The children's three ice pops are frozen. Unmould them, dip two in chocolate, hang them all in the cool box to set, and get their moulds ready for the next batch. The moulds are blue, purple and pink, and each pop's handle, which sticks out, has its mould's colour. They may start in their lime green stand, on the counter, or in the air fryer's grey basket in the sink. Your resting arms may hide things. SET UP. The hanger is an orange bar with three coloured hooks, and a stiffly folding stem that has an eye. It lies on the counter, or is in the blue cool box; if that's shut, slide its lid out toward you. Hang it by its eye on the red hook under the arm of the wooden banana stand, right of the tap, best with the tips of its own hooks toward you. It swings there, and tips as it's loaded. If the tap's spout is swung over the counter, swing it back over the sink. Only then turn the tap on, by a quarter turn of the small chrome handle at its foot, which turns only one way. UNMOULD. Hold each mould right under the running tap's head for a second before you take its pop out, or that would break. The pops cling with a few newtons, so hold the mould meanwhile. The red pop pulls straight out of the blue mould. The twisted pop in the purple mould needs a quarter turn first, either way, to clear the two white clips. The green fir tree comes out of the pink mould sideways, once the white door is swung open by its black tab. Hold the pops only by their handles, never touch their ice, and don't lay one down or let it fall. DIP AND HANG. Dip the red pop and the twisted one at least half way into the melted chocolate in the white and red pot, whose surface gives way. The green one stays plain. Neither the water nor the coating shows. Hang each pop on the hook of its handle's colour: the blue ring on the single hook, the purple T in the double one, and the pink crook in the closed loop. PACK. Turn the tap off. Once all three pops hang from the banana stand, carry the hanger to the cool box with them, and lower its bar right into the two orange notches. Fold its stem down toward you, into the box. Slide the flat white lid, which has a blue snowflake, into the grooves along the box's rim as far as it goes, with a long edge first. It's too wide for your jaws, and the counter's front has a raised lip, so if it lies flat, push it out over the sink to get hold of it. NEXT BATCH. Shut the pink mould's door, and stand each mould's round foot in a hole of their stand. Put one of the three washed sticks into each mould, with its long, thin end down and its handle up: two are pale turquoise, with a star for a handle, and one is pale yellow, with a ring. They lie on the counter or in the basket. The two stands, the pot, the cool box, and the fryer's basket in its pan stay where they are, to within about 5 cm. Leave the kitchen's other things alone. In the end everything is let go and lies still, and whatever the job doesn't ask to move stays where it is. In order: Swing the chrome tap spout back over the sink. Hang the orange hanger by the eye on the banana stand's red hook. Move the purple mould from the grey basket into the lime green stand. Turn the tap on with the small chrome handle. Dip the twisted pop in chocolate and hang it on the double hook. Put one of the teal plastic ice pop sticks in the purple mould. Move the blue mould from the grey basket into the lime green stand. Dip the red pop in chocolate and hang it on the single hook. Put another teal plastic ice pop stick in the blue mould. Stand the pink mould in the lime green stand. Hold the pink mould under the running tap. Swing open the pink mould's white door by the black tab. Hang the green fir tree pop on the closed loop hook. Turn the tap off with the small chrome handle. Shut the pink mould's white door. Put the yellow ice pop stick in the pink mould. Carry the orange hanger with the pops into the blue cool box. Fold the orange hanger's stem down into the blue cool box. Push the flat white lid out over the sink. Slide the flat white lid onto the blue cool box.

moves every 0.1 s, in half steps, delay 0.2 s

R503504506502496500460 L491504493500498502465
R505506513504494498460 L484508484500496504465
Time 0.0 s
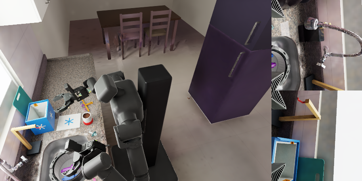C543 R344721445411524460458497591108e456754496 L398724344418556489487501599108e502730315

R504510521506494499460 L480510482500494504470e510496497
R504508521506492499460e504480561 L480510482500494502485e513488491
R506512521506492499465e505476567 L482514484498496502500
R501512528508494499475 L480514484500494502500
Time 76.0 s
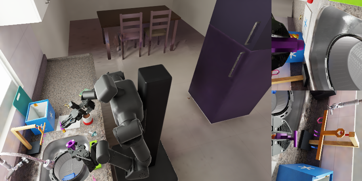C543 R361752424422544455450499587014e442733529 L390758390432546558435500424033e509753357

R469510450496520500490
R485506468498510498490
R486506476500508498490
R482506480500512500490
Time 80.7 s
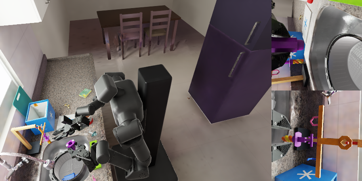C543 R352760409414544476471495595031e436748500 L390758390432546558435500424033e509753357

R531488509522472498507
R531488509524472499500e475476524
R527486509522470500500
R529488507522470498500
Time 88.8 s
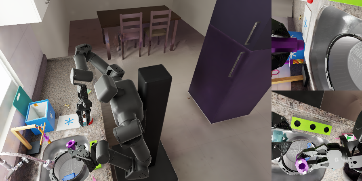C543 R411731412499587451413475457025e404658521 L390758390432546558435500424033e509753357

R475492471473526489490
R475494469473524489490
R475496469473524487490
R475498471473524487490
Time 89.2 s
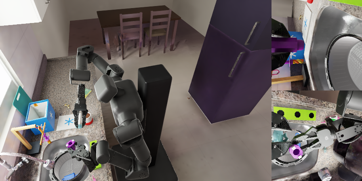C543 R405726404495575434406474479025e407665527 L390758390432546558435500424033e509753357

R475498471473524487490e504546515
R475498471473526487490e503548510
R475496469473524489490
R477498469473524489490
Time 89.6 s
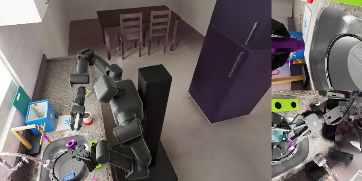C543 R399725398487561422402480501025e408672530 L390758390432546558435500424033e509753357

R490502485485514492490
R493504487489510493490
R486496480483514494490
R486500480483514492490
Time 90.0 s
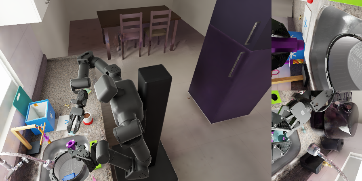C543 R395724393479549415402488517025e408679531 L390758390432546558435500424033e509753357

R495504489492508495490
R493502491494506497490
R491498489490506497490
R491500489490508495490
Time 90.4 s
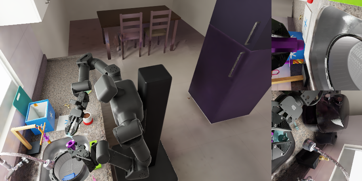C543 R393723390474542413404494526025e407683530 L390758390432546558435500424033e509753357

R491500489490510495490
R491498487490508497490
R495500489492506497490
R499500494
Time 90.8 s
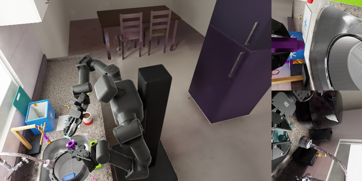C543 R391722388470537412405498531025e406685529 L390758390432546558435500424033e509753357

R500500498
hold
hold
R498510498501498510490
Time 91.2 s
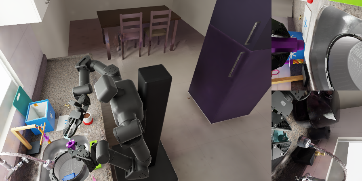C543 R390723386468534412406501534025e405687527 L390758390432546558435500424033e509753357

R498522496500494516490
R502530498501496508490
R502528500
R502532500
R500540502
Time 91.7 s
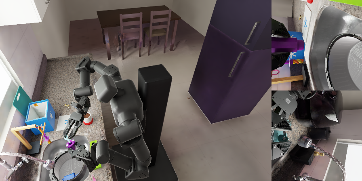C543 R390726386468532411405493532025e405689527 L390758390432546558435500424033e509753357

R502544502
R502538500
R504530500
R502518500
